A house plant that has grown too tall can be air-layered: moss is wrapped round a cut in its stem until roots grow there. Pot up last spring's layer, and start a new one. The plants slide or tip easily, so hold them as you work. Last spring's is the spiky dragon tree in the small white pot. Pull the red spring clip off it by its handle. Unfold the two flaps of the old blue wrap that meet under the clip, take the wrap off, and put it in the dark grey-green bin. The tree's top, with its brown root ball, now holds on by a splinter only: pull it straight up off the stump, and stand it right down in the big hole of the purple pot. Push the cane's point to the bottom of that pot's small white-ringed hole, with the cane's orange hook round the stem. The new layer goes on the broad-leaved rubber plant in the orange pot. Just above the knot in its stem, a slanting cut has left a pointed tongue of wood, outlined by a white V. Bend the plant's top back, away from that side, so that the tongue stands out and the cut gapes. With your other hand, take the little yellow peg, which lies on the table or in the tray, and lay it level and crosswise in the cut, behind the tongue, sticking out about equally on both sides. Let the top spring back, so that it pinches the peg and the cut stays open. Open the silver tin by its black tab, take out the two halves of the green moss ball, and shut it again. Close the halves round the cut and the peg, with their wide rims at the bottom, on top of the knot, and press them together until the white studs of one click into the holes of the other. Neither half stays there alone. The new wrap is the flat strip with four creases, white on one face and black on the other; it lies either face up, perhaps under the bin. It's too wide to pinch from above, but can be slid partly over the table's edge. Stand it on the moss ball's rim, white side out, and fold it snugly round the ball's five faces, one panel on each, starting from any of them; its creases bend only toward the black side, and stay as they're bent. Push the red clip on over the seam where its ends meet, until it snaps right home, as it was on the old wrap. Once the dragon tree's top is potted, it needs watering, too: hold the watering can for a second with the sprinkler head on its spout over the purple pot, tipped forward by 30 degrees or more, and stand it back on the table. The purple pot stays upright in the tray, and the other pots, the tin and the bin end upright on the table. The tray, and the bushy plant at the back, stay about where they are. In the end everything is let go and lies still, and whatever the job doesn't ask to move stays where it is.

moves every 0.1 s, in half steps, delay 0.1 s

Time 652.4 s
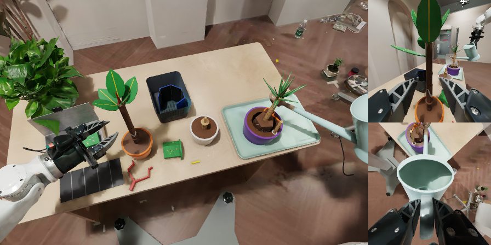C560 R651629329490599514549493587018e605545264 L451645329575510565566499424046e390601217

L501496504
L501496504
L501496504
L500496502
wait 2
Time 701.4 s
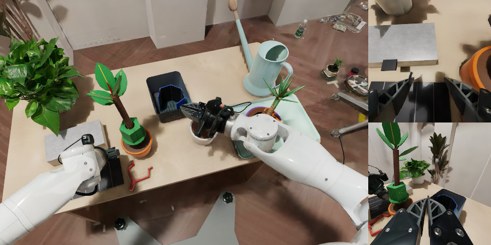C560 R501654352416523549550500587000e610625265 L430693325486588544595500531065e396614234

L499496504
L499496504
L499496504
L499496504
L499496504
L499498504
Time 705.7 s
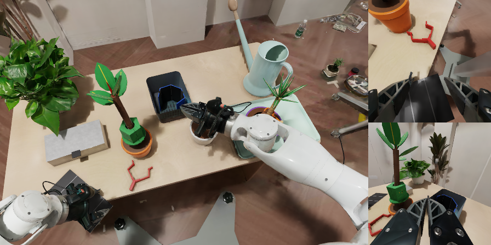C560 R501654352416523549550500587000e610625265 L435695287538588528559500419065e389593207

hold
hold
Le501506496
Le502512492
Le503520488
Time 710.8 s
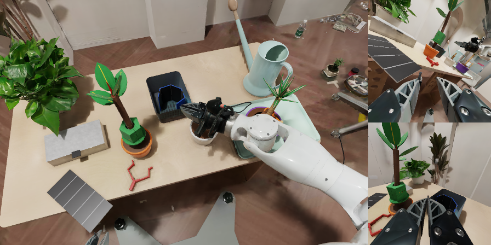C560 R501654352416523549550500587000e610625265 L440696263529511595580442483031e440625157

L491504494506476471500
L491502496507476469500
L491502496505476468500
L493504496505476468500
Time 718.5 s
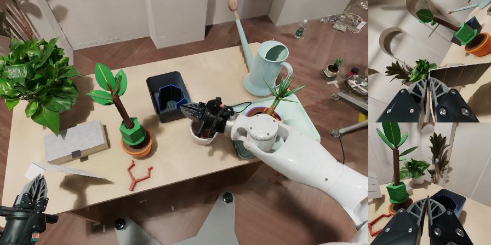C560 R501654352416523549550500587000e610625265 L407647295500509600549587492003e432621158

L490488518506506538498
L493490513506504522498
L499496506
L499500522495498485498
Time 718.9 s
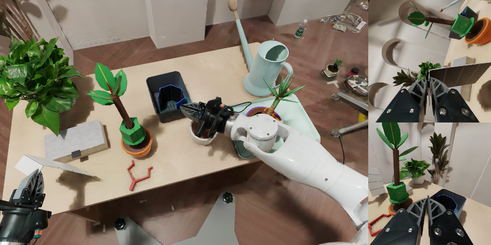C560 R501654352416523549550500587000e610625265 L405646297502506600534594494003e429622161

L497500542488496471498
L501494553487498466498
L500494555487498466498
L500494555487498466498
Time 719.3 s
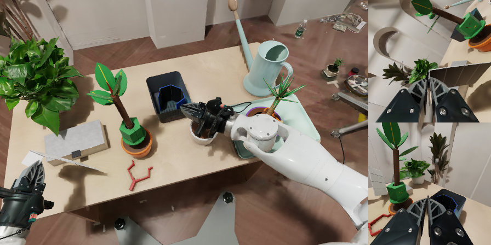C560 R501654352416523549550500587000e610625265 L403647306501516599555582486003e423624166

L500494555487498466498
L499496553487496466498
L497496553487496466498e470522553
L497498553487496466498
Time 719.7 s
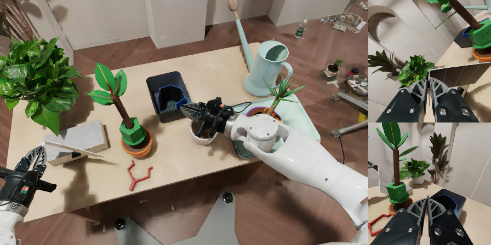C560 R501654352416523549550500587000e610625265 L402647317503526597575564481003e415628176

L496496554489496467498
L498498555487498466498
L496498554487498466498
L495496550488496469498
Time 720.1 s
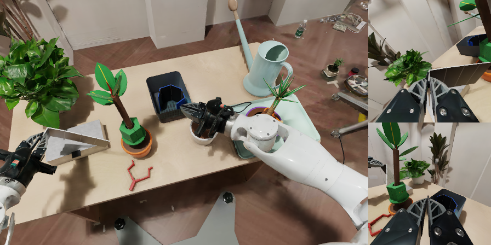C560 R501654352416523549550500587000e610625265 L401647327507534594588541478003e410631188

L497498540489496475498
L501498533492498480498
L502498519496500489498
L501500516496500491498
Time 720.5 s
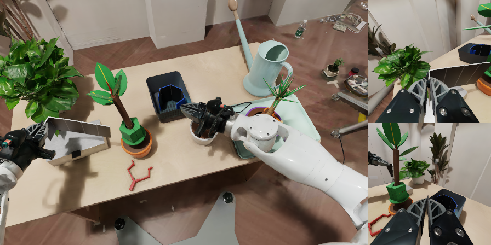C560 R501654352416523549550500587000e610625265 L400646334510538592594527479003e407632197

L501500516494500489498
L502498519496500489498
L502498517496500489498
L503500515496500489498
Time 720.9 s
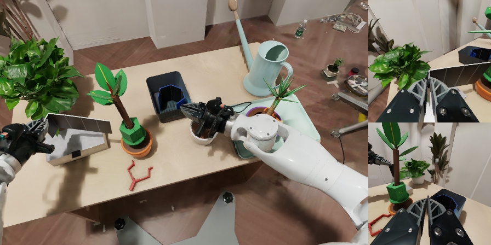C560 R501654352416523549550500587000e610625265 L400646337512540591596519479003e406633201

L501498515496500489498
L503500513496500491498
L504500509
L505500503
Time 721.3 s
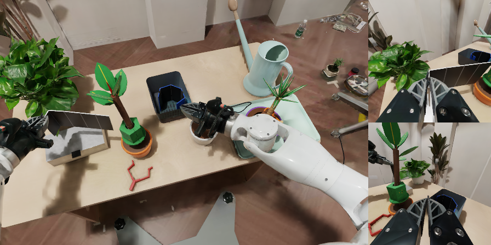C560 R501654352416523549550500587000e610625265 L399646339513542590597514479003e406633204

L504500501
L504500501
L504500501
L506500501
L504500501
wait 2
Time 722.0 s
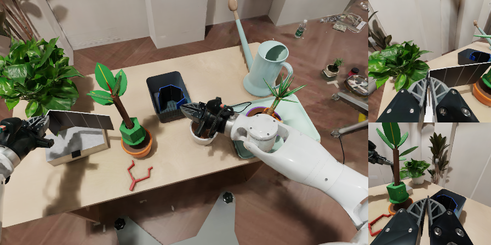C560 R501654352416523549550500587000e610625265 L400646339514542590597513479003e406633205

hold
L500500508499500494498
L499500514496498489498
L497500516494498489498
L497500516496498491498
L497502516496498491498
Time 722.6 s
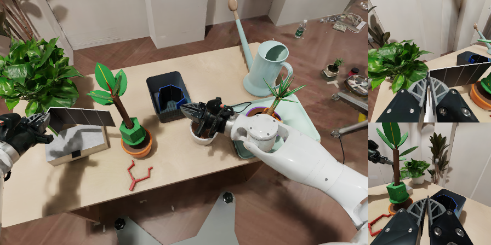C560 R501654352416523549550500587000e610625265 L400646342516543589598505479003e405633208

L497502514496498491498
L497500512497498493498
L499502506
hold
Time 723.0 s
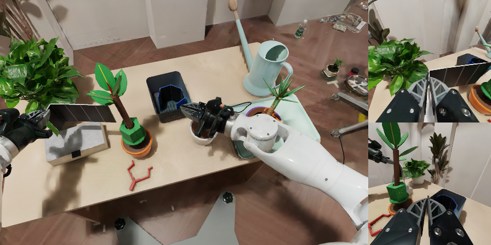C560 R501654352416523549550500587000e610625265 L400646344518544588598500480003e405634211

hold
hold
L529506500498500498498
L558508498
L576508498
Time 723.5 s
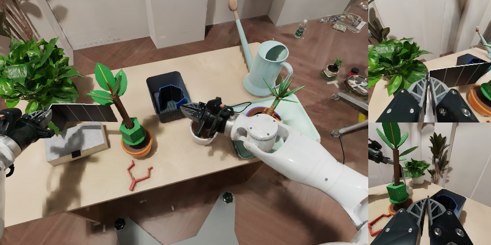C560 R501654352416523549550500587000e610625265 L404647344517544588598499481003e407636212

L574508498
L576510498
L574510498498502498498
L576506498e513512499
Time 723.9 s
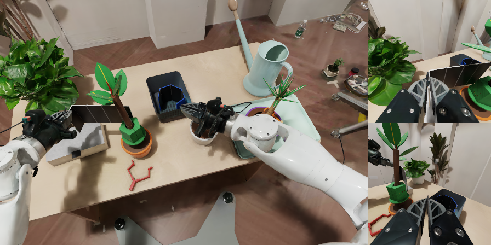C560 R501654352416523549550500587000e610625265 L419649344518545588598498480003e412641211

L576502498e513510499
L577504496
L576504498
L576502498
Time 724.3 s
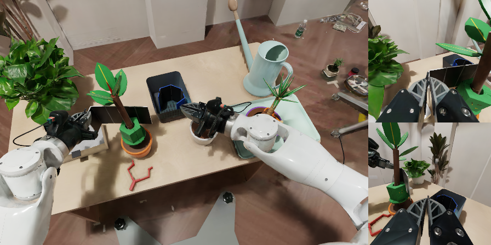C560 R501654352416523549550500587000e610625265 L433650344518545587598498481003e416644212

L576500498
R481510510 L574500498e513510507
R463518521500498502500 L577502496e511508506
R464512517 L554500495
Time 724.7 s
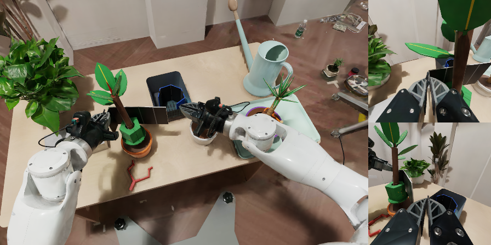C560 R498656354416523548550500587000e608627266 L447650344518545588598498481003e420647214

R471508504 L531500490
R471512492 L511502486502502500498
R482512469 L508504490e482488488
R494508454 L501502496e476484497
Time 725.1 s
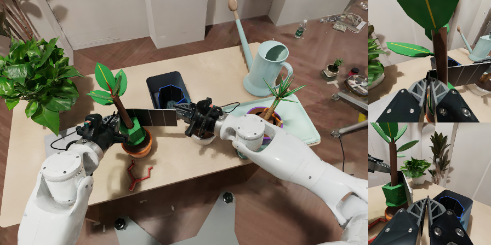C560 R493657353415522548550500587000e605630267 L452651342520544588598497479003e421648213

R500510443
R500514443500502500500
R494516441
R489518438498500502500 Le482486500
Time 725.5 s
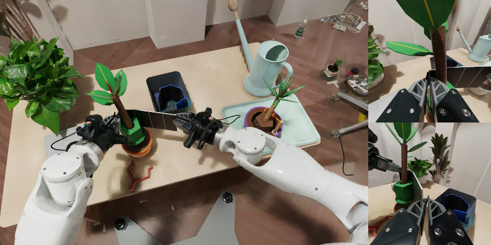C560 R493659343416521550551500586000e608629263 L452651342520544588598498479003e418646213

R484516441 Le477484501
R479516444500500502500
R475514447
R471514447498502502500
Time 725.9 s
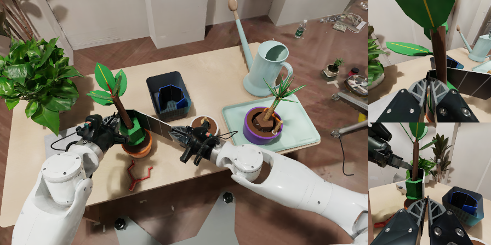C560 R490661333416520551552500586000e608630260 L451651342520544588598498479003e416644213

R464512449 Le479484502
R460512450500500502500 Le477482503
R456512458
R453512461499502504500
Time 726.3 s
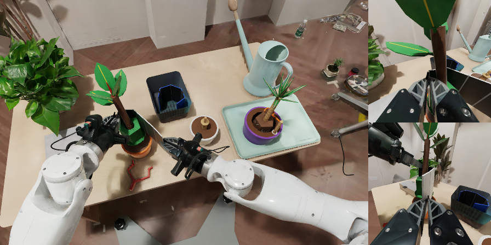C560 R483664325417520552553499585000e605635258 L451651342520544588598498479003e414643213

R450508467502504502500
R446506468502506500500
R444502476504508499500 Le479482502
R443500479506510499500 Le479482504
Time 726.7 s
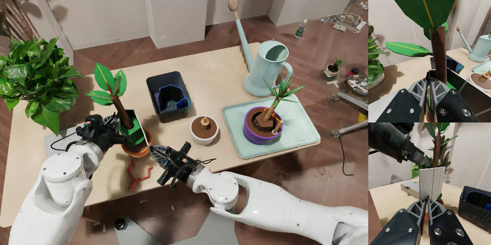C560 R474665320420519557557496582000e598642257 L452651342520544588598498479003e413642213

R441500491506510499500
R439500499506510499500
R442498512506512499500
R445498517507512497500
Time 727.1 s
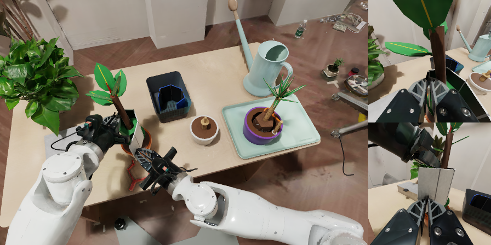C560 R464666320426517565564491576000e586649257 L452651342520544587598498479003e411640214

R450498524509514496500 Le485486503
R455496527511516496500 Le483484502
R467496519507512497500
R480498518507512495500
